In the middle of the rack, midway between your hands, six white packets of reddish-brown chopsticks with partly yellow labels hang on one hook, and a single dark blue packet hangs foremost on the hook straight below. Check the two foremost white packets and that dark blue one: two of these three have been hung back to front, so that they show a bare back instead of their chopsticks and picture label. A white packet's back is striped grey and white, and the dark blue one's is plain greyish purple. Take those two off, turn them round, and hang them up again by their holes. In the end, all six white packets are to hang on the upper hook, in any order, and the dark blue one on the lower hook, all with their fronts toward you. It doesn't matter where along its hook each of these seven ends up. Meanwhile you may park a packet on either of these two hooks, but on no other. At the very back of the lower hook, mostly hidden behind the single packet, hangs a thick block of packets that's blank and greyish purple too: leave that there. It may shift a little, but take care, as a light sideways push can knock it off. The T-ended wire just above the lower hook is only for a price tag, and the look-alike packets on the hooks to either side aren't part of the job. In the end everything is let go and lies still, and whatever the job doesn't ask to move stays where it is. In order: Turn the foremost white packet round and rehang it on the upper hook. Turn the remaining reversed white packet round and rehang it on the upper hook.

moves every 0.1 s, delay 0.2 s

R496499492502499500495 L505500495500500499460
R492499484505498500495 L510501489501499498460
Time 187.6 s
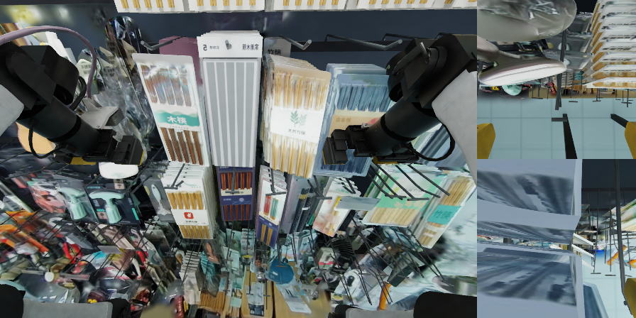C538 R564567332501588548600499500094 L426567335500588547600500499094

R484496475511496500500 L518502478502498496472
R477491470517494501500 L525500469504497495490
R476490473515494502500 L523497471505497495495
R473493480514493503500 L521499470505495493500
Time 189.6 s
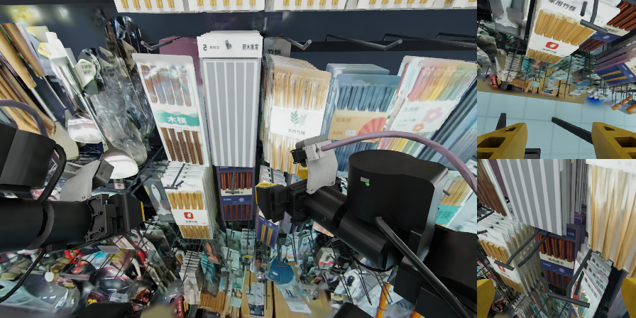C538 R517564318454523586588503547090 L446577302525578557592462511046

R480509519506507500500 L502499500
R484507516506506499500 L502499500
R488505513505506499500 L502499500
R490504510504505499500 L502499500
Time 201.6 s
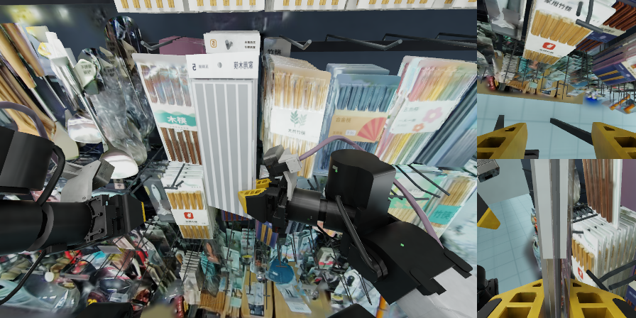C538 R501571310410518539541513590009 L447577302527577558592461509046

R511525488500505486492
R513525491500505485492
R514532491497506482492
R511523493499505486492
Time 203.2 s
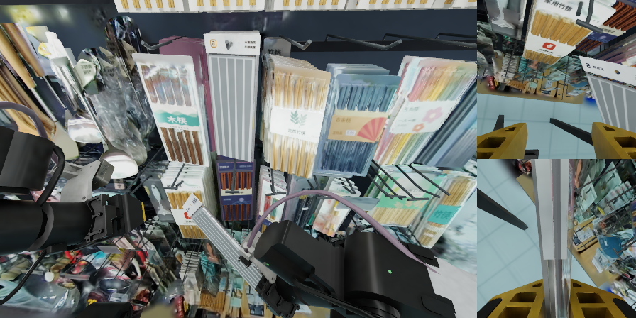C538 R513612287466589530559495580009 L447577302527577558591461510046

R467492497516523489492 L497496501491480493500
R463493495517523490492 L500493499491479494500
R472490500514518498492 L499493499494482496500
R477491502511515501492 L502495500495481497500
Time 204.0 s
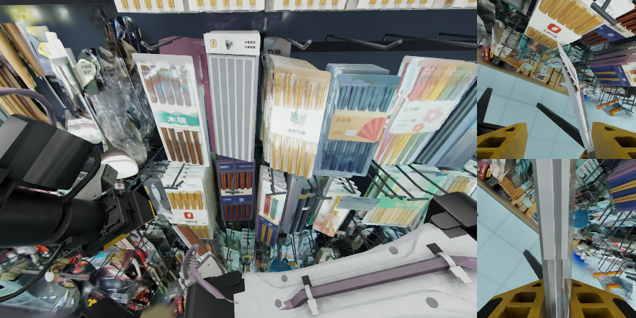C538 R499616280506588548571462560009 L452578300523584549584457534046

R494491506504502502492 L507504508503478501500
R495491505504501502492 L508506506504483501500
R495491505504500502492 L512510504503487503500
R495492505504500501492 L510511503503488504500
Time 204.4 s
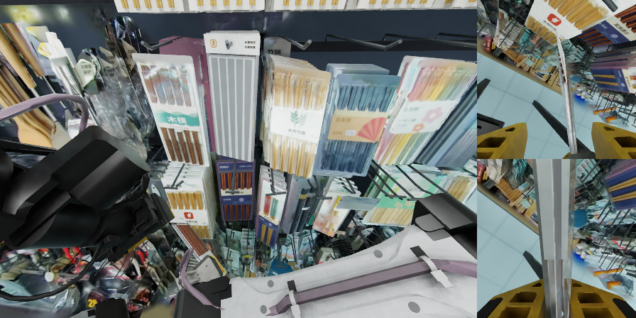C538 R498616280507587549572462557009 L459580300517586549579458545046

R495492505504500501492 L509509503503490503500
R495492505504500501492 L503505504503492502500
R495492505504500501492 L502505503503494502500
R495492505504500501492 L503505502504496503500
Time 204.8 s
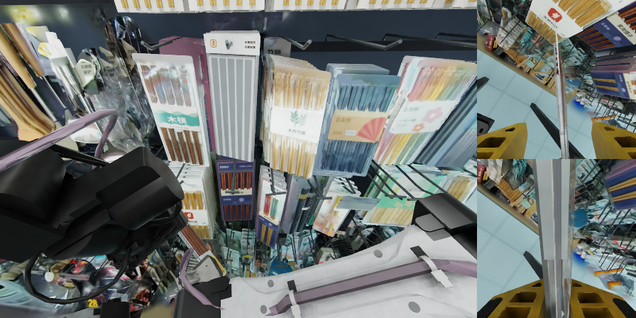C538 R498616280507587549573462557009 L464583299512586550576460551046

R496493505504500501492 L504506501503497503500
R498496503 L505506502503496504500
R499498502 L505506502503496504500
L505505502503497503500
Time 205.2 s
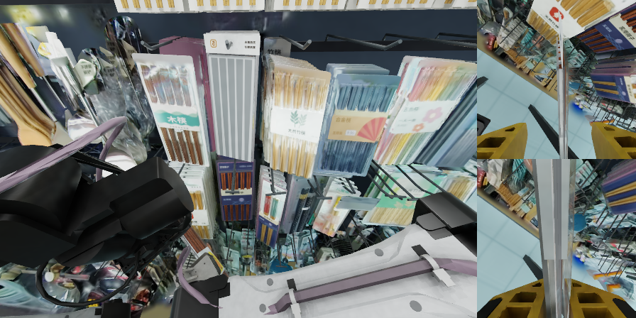C538 R497614281506586551573461556009 L465585299510586551574460553046

L502504502503498503500
L500501503503498502500
L499501503503499502500
L499501503503500502500
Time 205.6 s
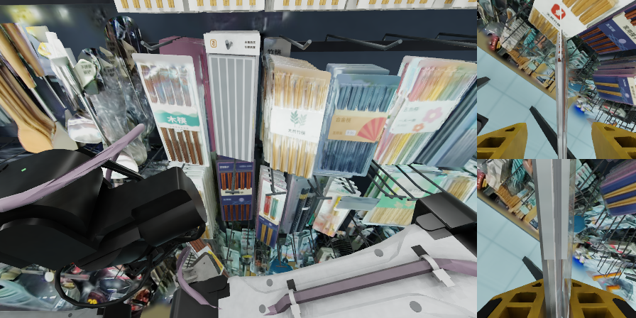C538 R497614281506585552573461556009 L467586299507586551574461555046

L499501503503500503500
L499500502503500503500
L499500502503500503500
L499500502503500503500
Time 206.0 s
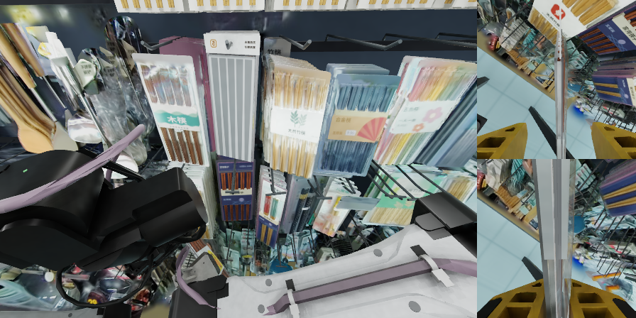C538 R497614281506585552573460556009 L467587299507586551573461556046

L499500502503500503500
L498500502503500503500
L498501502502500503500
L498501502502500503500
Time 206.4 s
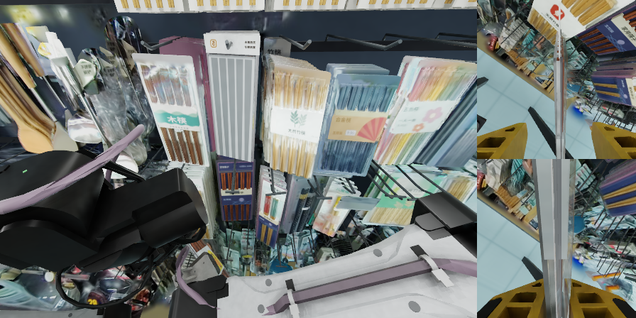C538 R497614281506585552573460556009 L467586299507585552573460555046

L498501502502500503500
L498501502502500503500
L498501502502500503500
L499501502502500503500
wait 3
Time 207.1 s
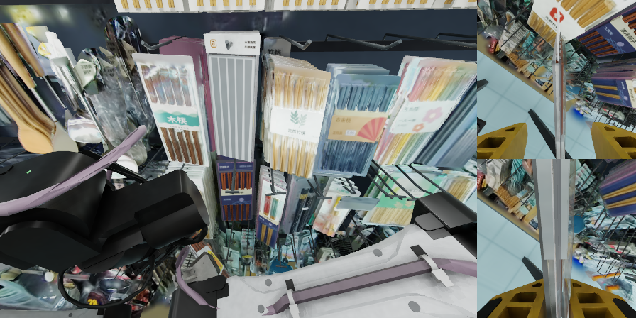C538 R497614281506585552573460556009 L467587299506585553574461555046

hold
L499505503
L500509506
L501514510500500500484
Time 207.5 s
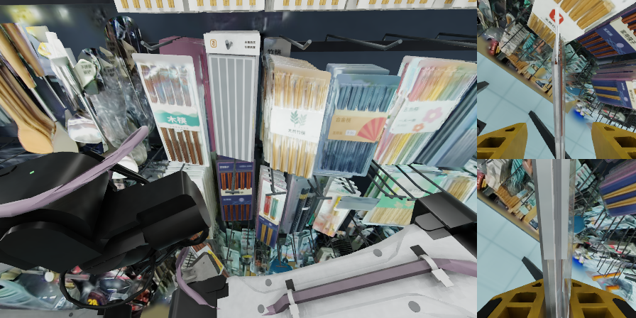C538 R497614281506585552573460556009 L467587299505585553574461555046

L500515512500501500484
L499515511500502500492
L499510507
L499508505
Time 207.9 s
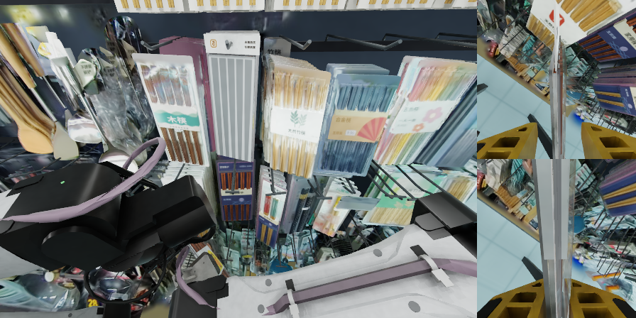C538 R497614281506585552573460556009 L468592303504584554573461555030

L500506504
L501506504
L501506504
L501505504
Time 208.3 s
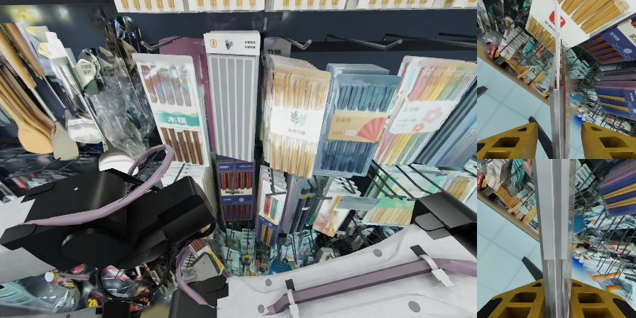C538 R497614281506585552573460556009 L468595305503584554574461555030

L501505503
L501505504
L501503502499501498494
L500501501499501498494
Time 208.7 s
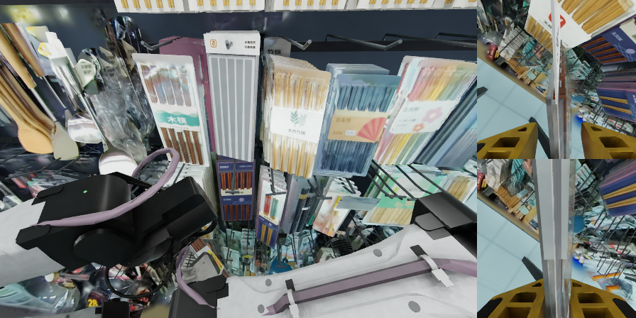C538 R497614281506585552573460556009 L468597306503584554575462555030

hold
hold
L501498501
L501498501
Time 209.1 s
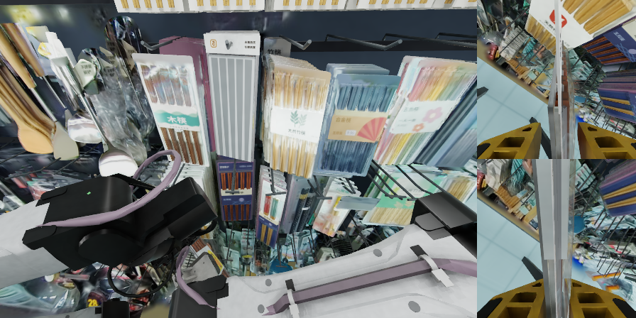C538 R497614281506585552573460556009 L468598306503584554575462555025

L501499500499501499493
L502499500499501499493
hold
hold
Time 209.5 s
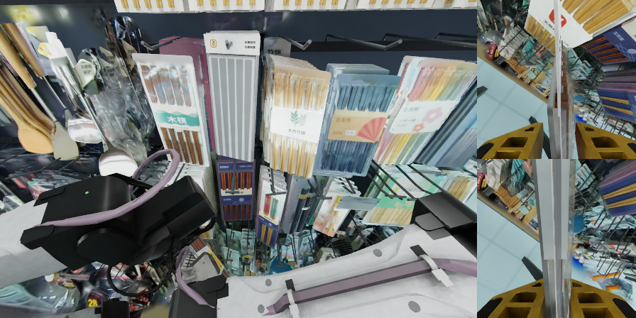C538 R497614281506585552573460556009 L468598307504584554575462555020

hold
hold
L501498500500501499481
L501498500500501499481
L499499499500501500492
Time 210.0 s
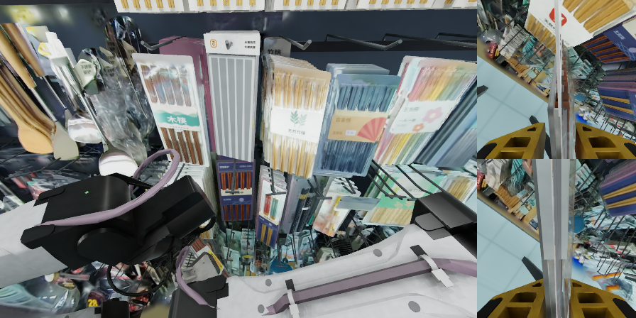C538 R497614281506585552573461556009 L468598307505584553575462555014

L499499499500500500492
L499499499500500500492
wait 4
R501500501500500499540
R501500501500500499540
R500501499499499500533
R499502497498500500508 L501499501
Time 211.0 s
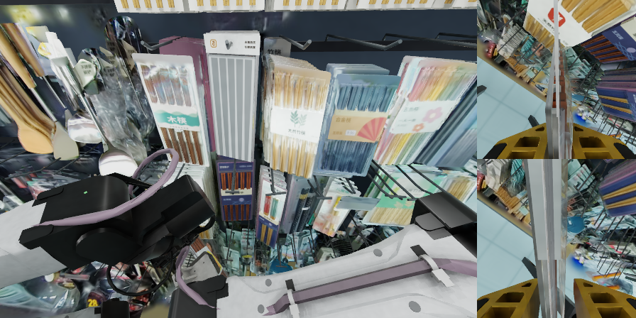C538 R497613281506585553573460555034 L468598307505584553575462554009

R500502497
R500503497
R500503496
R500503496
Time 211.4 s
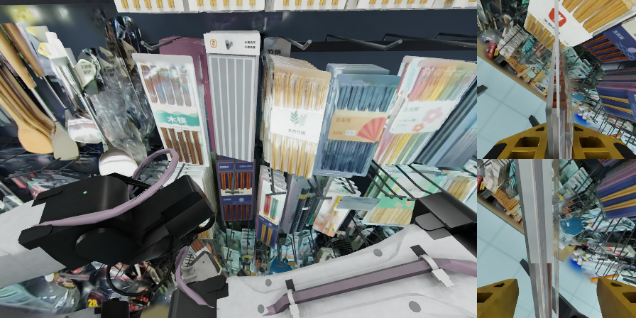C538 R497613282506584554573459555054 L468598306505585553575462554009

R500499494
R499495491
R499486486
R498480481497501502500
R502479478497501503500
R507481478496502503500
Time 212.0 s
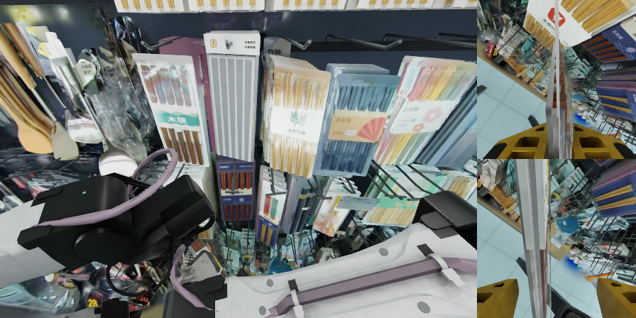C538 R498609280508583555571457556055 L468598307505584553575461554009

R512490486495503504500
R514496494494503507500
R525500503493501508500
R536504510492499508500
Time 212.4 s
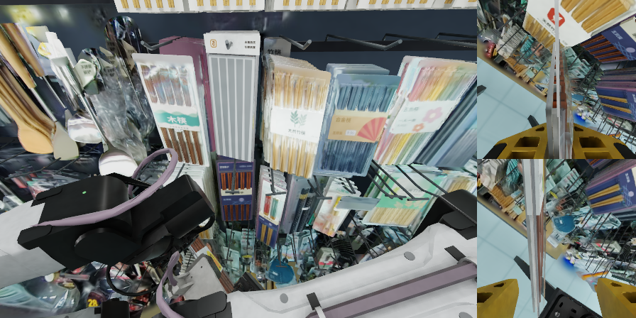C538 R499603277507583556570457556055 L468598307505584554574461554009

R532506508492498505500
R532507509492496504500 L503498499500503500492
R534510510492495503500 L506495498500506499492
R531510507492495502500 L506495498500506499492
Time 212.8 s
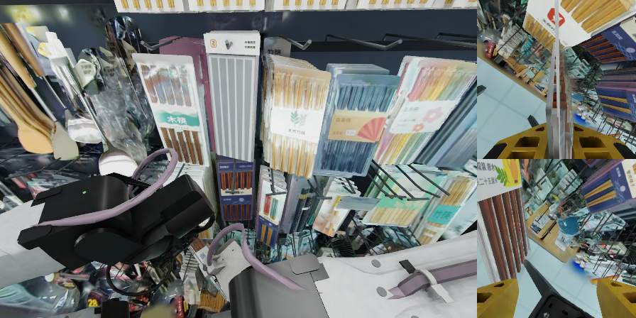C538 R509601281498585553574466558055 L468598307505584554575461554009

R518504508495495503514 L511488498501512497492
R507502510497496502514 L516481498502518496492
R506496519500498504507 L515475498503521496492
R508490525502499507500 L512470500504521496492
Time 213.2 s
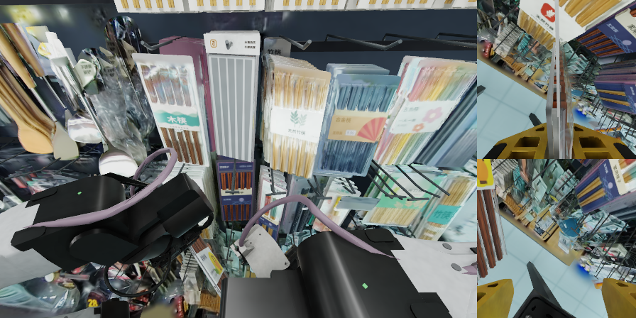C538 R517600286492585551576472559065 L469597306510584553578460548009

R509488526503499507500 L509470500504520496492
R510482529505498509500 L503463502507522496492
R509478531507498510500 L498457503509524496492
R507474530510497512500 L492448504513525497492
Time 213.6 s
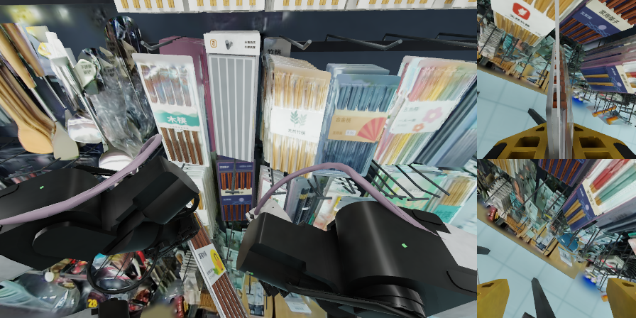C538 R520594297486580558583478551068 L471591307522582552584456533009

R503473526512495511500 L488444503516527498492
R496475523513493511500 L486445500519526501492
R492478521514493510500 L487446497520526503492
R486484520513494510500 L492448494521525504492
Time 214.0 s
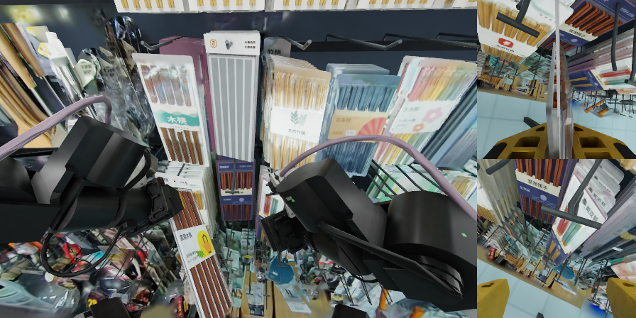C538 R524583311479566572590484541068 L465576311534574559585449514009

R481490521512494509500 L496449494523524505492
R483499512507494506500 L503463493517520504492
R480501513508496506500 L506464493517519504492
R473499519511498508500 L505460494519518504492
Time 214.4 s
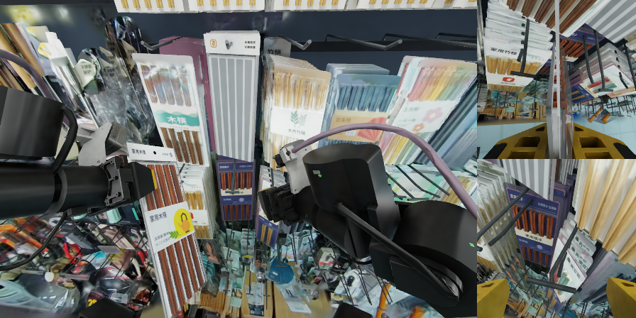C538 R522573320473546585592487536068 L458561312540561568588453491009

R469498524513501510500 L505451496522518505492
R467504524512503509500 L509449497524520506492
R478510514506502504500 L513465497516518504492
R480509514506503504500 L514467500516518504492
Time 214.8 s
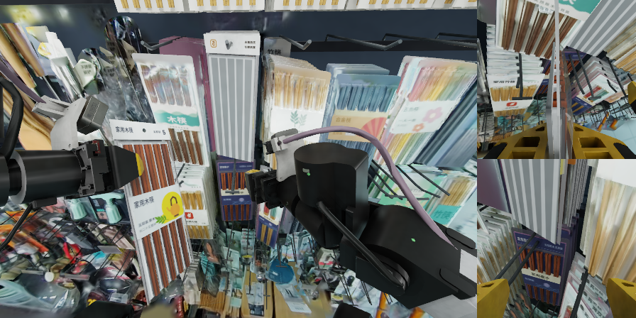C538 R514567328470526592594493532068 L456549312544550575588461474009

R477502519510505507500 L514460502518518504492
R478501517510504506500 L512452503521518504492
R484512512504503500500 L513454501521519504492
R490511506502501498500 L514463499517517503492
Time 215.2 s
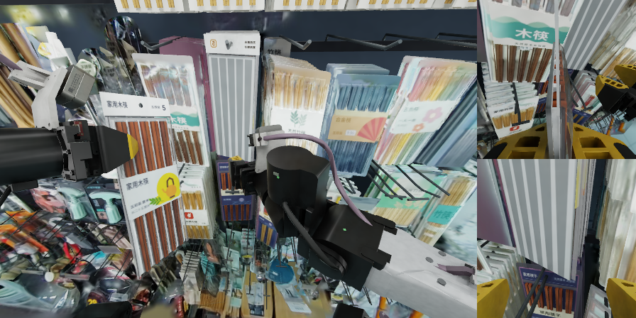C538 R507565336476511596597499525068 L457539313550540577587472459009

R492507501 L513468497515516503492
R493507498500497499500 L511472496514514503492
R493507497500495499500 L508473496513512502492
R492507497500495499500 L509476496511511502492
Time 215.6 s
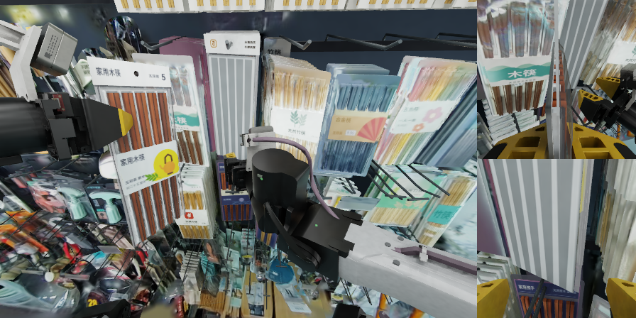C538 R505566339481508598598498519068 L458529314556530577583483446009

R491508497500495499500 L509479496509510501492
R491508497499494499500 L508483497507509501492
R491509497499494499500 L506484497507508501492
R491509497499494499500 L505484497507507501492
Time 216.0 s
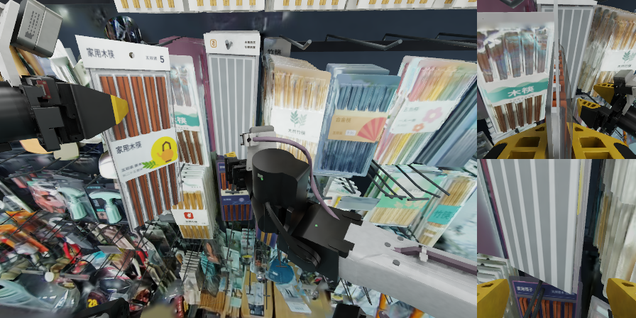C538 R505565339482507598598498518068 L458524314560524576580491440009

R491509497499494499500 L505484496507507501492
R491509497499494499500 L505484496507507500492
R491509497499494499500 L506487496505507500492
R492506497499495499500 L507490497503506499492
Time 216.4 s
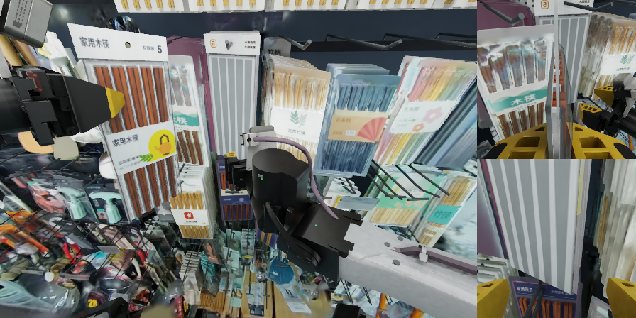C538 R505565339482507598598498518068 L458521314561521576579495439009

R493503497500495500500 L506492497503505499492
R495501498500497500500 L506493497502505499492
R496501498 L506494497501505499492
R497500498 L505495497501504499492
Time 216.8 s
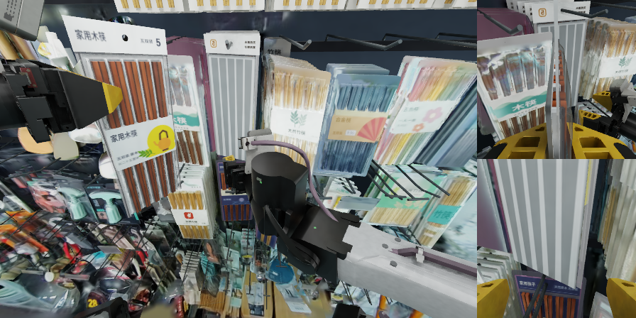C538 R504567339480508598598497520068 L458520314562519576578498437009

R497500499 L505495497501504499492
R497500499 L505495497501504499492
R497500499 L505495497501504499492
R497500499 L505495497501504499492
R497500499 L505495497501504499492
R497500499 L505495498501504499492
R498500499 L503496498500503499492
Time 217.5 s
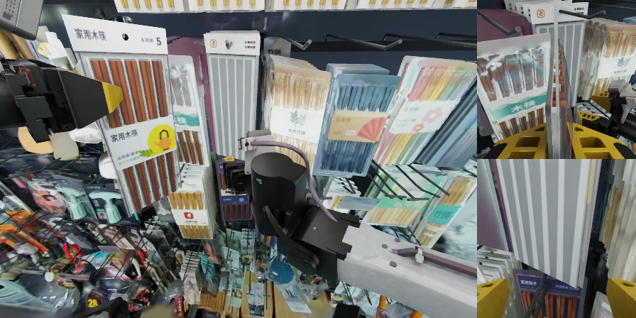C538 R504567339479508597598497521068 L458519314563519575577498436009

L502498499
hold
hold
hold
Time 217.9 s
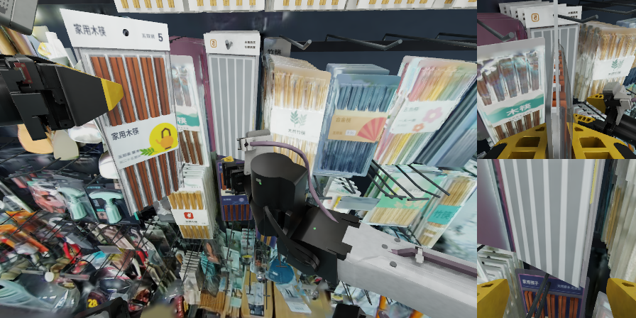C538 R504567339479508597598497522068 L459518313565518574575497434009

R499500503
R499500507
R498500516
R497499523
R497496527
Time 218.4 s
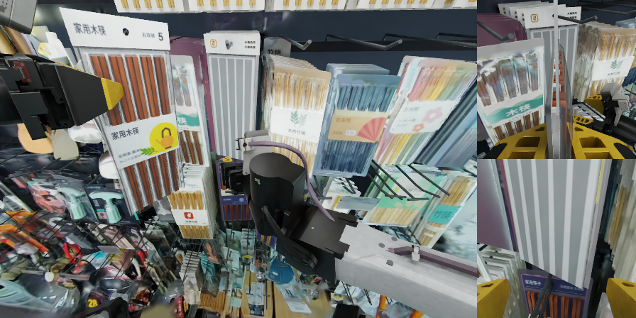C538 R503568340477508597597497523068 L459518313565518574575497434009

R496489527
R495484525503499503500
R495483524503499503500
R495485523502499503500
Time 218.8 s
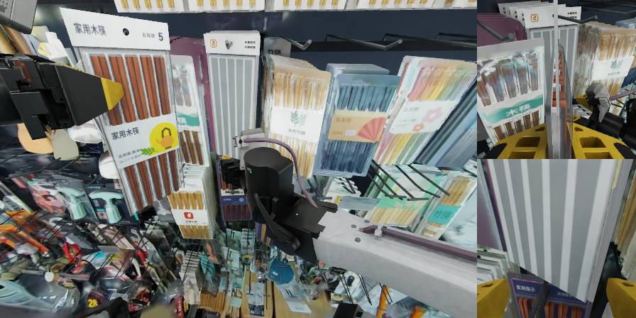C538 R501572347478511597597496522068 L459518313565518574575497434009

R496485523502500502500
R497485519503500503500
R498485515503500503500
R500486509502499502490
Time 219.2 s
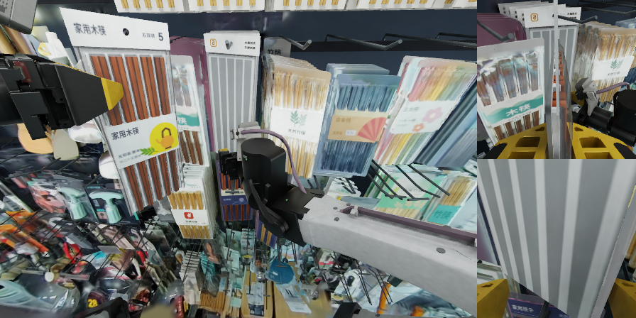C538 R500571354477511597597496523068 L459518313565518574575497434009

R502485506502497502490
R505484505503496502482
R508484504503496502486
R509484503503495502480
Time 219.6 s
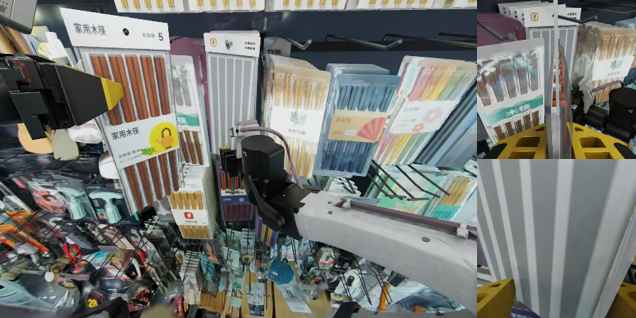C538 R499572356475511596597497525056 L459518313565518574575497434009

R511485502502495502486
R506487496502490502490
R500489491502486502500
R498491491502488501500
